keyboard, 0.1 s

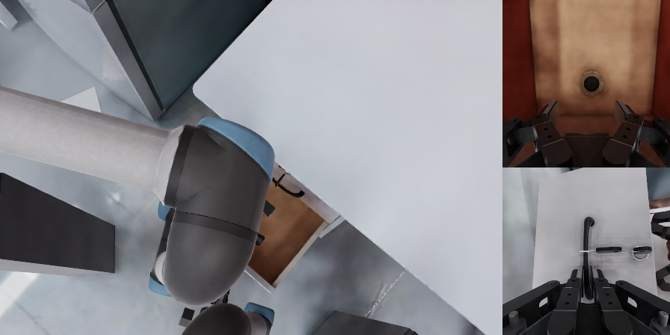R -61 1395 46, 26 29 92, 21 -95 24, 8. L -23 1336 160, 4 100 6, 76 1 -65, 68. Camera 1585, 0 97 23, 100 0 0

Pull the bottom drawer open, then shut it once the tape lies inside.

R> x8 L> a6 r18 w4
